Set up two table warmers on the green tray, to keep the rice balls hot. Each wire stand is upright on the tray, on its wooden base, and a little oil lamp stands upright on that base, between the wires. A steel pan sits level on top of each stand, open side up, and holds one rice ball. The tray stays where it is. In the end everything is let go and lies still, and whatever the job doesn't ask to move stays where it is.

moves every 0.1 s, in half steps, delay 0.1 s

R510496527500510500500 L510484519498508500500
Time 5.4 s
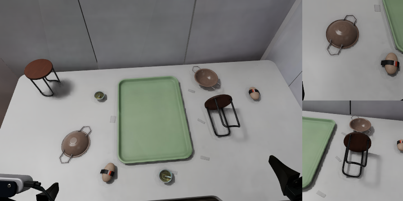C555 R573607293479547586597502523100 L432617279507570571600495496100

R520492554502522498500 L521468536496516502500
R534490597504534496500 L528444575498526500500
R545490628507542493500 L531428605502532498500
R542504646509536491500 L519428632506530497500
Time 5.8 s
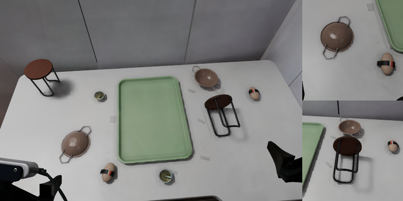C555 R576607302489548587599501511100 L435613285512574566599496486100

R535520654509528489500 L506434645508528495500
R512554644504510496500 L485448653512524495500
R493578632500496504500 L471460654514518495500
R467604600491484517500 L451476652516510495500
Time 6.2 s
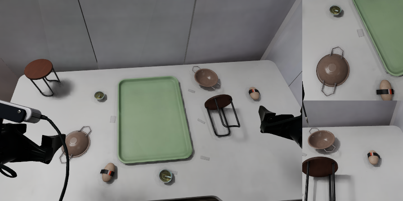C555 R580616329504548587600498497100 L435603311526572564595494469100

R454618572486478527500 L437490649516506495500
R463582539490482523500 L453494600512502497500
R454578522488480529500 L446504594512500499500
R445586513483478533500 L433514601512496499500
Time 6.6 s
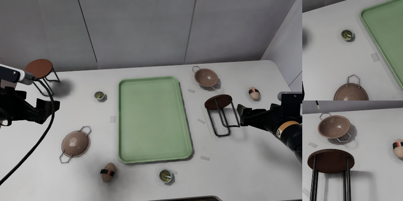C555 R574633338489556582599511506100 L426604330529569566594494466100

R454576522486484527500 L412528613514494501500
R466558527491492517500 L398538614514492501500
R484528523499496506500 L393550603512490503500
R494506518 L390558595510488503500
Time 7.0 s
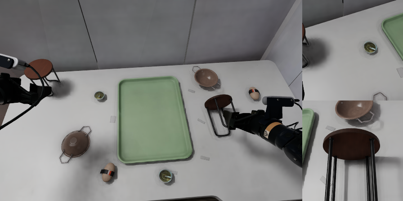C555 R568645340477561576596524510100 L411612348527566570595496468100

R497494512 L389566583508486505500
R497494510 L387572573507486507500
R497494508 L398574562505486506500
R499494508 L411572555506488504500
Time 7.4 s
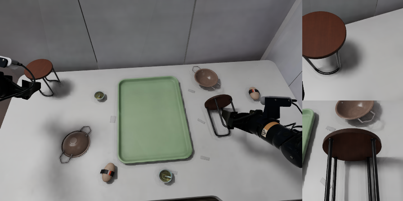C555 R568645341477560577596525510100 L396624358521565573596499473100

R499494508 L441560551504490502500
R499496506 L468548549504494500500
L485524535504496500500
L494508520
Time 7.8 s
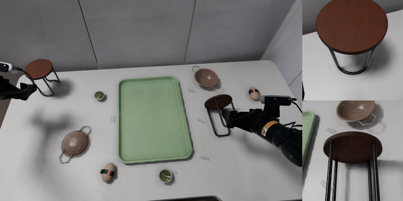C555 R567644341476559577596524511100 L385636366515566574598502479100

L501496512
L501494510
L501494508
L501494508
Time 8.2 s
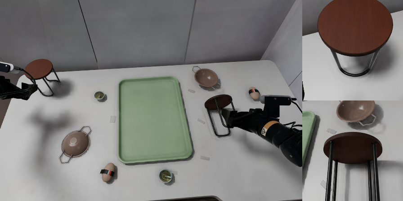C555 R567644342476559577596524511100 L385636367515565574598502479100

L499496506
L500498504
hold
hold
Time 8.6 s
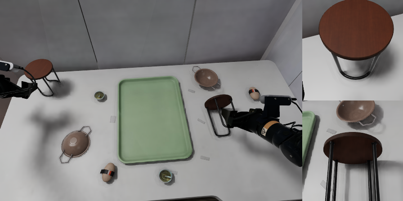C555 R568644342476559577596524511100 L385636367515564575598502479100

hold
R494516522
R486530543498502500500
R483542563
R482546571502504500500
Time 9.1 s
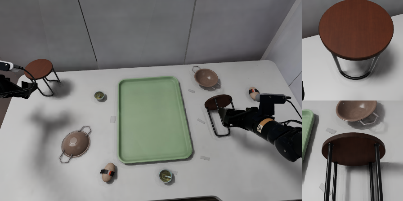C555 R566649347477560576596525510100 L385636367515564575598502479100

R485540563
R486532551
R491516529
R497506514
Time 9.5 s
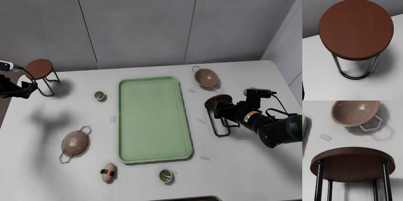C555 R563655356478560577596525509100 L385636367515564575598502479100

R500500504500500500460
R500500500500500500460
R500500500500500500460
R500502498500500500472
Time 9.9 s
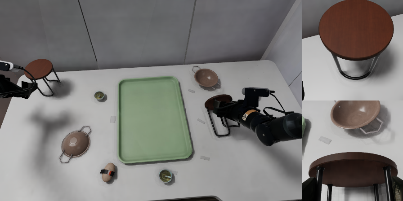C555 R563655357478559577597525509071 L385636367515564575598502479100

R500502498500500500472
R500500498500500500472
R502470500498502502490
R504440502498506502490
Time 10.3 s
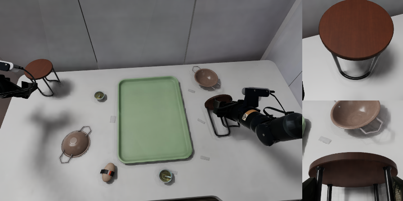C555 R563655356478560577597524509071 L385636367515564575598502479100

R513448511481530516490
R518462524470548528490
R506480523458562543490
R495488514453568552490
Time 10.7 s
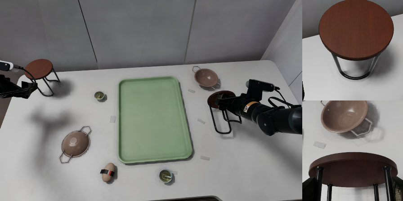C555 R566651359487571569593533484071 L385636367515564575598502479100

R462486501451564558490
R438484495450560564490
R409490480444550566490
R390496467440544567490
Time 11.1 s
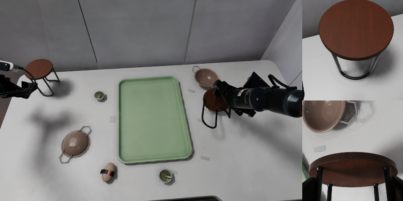C555 R558650358484584551566548443071 L385636367515564575598502479100

R378504448432536565490
R371508433426530564490
R371512417421526560490
R369514407417520555490
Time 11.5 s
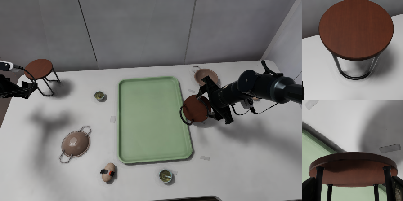C555 R541653351464590526541540418071 L385636367515564575598502479100

R382514406420516547490
R393512411424514542490
R422520431443510531490
R444530453460506523490
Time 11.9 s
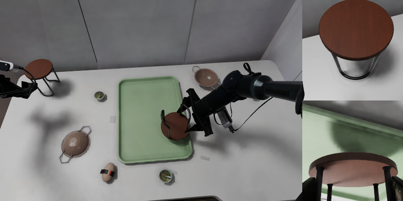C555 R522659335443582491524506403071 L385636367515564575598502479100

R468518475479504514490
R483502485489500509490
R489490489493498507490
R493488489496498506490
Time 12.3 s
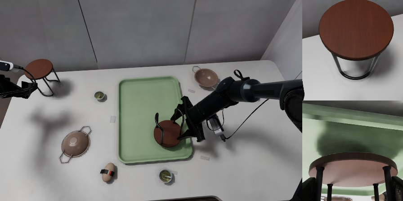C555 R519663334440579487521500402071 L385636367515564575598502479100

R493488487496498506490
R493488487496498506490
R495488490496498504490
R497492492
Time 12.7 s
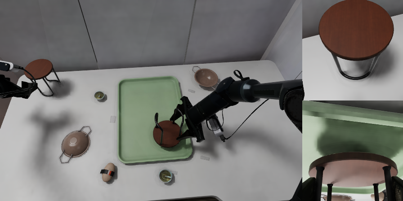C555 R518663333438578486522499402071 L385636367515564575598502479100

R498494496
R500496498
hold
hold
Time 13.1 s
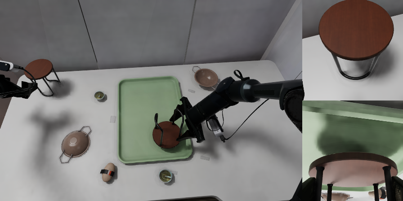C555 R518662332438577485522499403071 L385636367515564575598502479100

hold
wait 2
R502520500 L506518523
R504540500496502500490 L512536547
R504546502 L517550566
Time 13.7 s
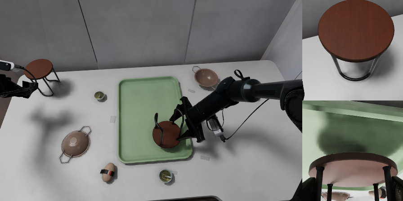C555 R518663332438577484523498403071 L386638371515564575598502479100

R506548504 L516556572
R506534504 L513548563
R506522504 L508538551
R506514504500502498526 L502520528
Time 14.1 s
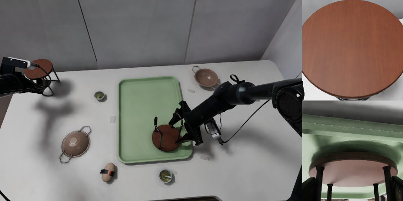C555 R518668332438576483523497403071 L389648381516565575598501478100

R506512504500502498526 L499506514
R506512504500502498520 L496500504
R506512504 L496498502
R506512502
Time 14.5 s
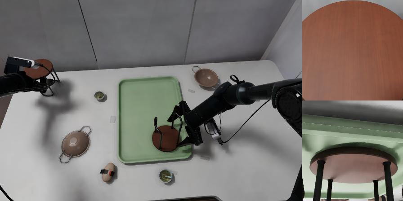C555 R518668332437576484522497403096 L390649383515565575598501479100

R506510502
R504508502
R504506500 L498498502502500500460
R502504500 L500498502502500500460
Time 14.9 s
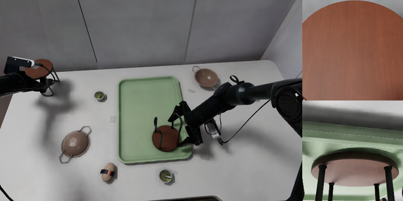C555 R518669332438577484522498402096 L389648383515564575598502479085

L500500500500500500460
L500500500500500500472
L500498500500500500472
L500500500500502500472
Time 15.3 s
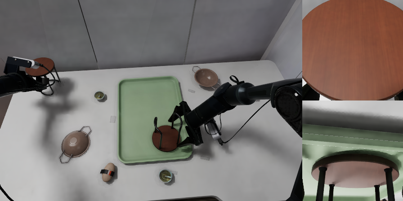C555 R518669332438577484522497402096 L389649383515564575598502479070

R517458511508500501500 L502450500504500500490
R532414523514500503500 L506400501506500501490
R540374523518502504500 L543386490496494480490
R541356514516500503500 L580384483485490461490
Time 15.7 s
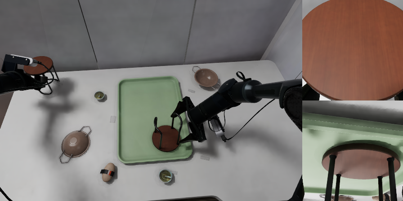C555 R522659335437577490520504402096 L389641382514565575598500481070

R518348506518500504500 L623406472471486439490
R498344500520500504500 L648428462462482427490
R482340500524500504500 L656436457457480420490
R474338500528500504500 L654434455457478418490
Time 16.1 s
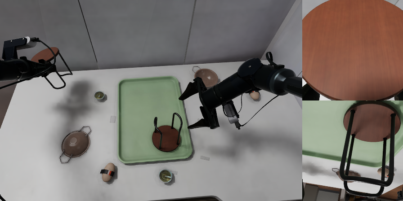C555 R524635338435576500518515403096 L410630378532569565592462496070

R461340507538502507500 L652430455457476418490
R453344512545504508500 L653428453457476420490
R436370527561508511500 L654426455457476418490
R422390542573510512500 L656422455457476416490
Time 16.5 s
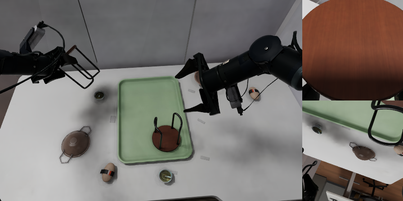C555 R516611339431571517516537408096 L434622372553565553565428523070

R422398550577512513500 L654424455457478416490
R426400548573510512500 L654424457457478416490
R436428543555508509500 L640430460460478422490
R443452537538504507500 L627434465462480427490
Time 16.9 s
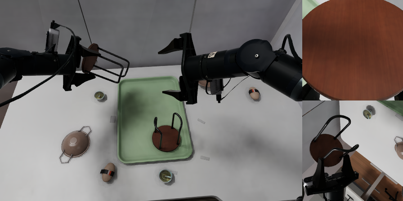C555 R503598347429555544508568427096 L459614364573550547524417551070

R464468527524502504500 L601446474471482441490
R481478516514500501500 L580454483476484452490
R491480509510500501500 L545466490486488471490
R494480505508498501500 L520474496495494486490
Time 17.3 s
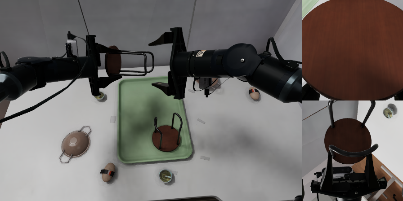C555 R499597349429551548506573432096 L474611361580537547496424565070

R496480506508498501500 L504478498502498494490
R496480504508498501500 L500480498
R496484502506500501500 L500480496
R498490502 L500480496
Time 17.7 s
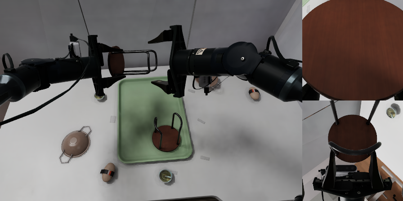C555 R498596350428550549506575434096 L474610361580536548494425566070

R500494502 L500482496
R500496500 L500490498
L500496498
hold
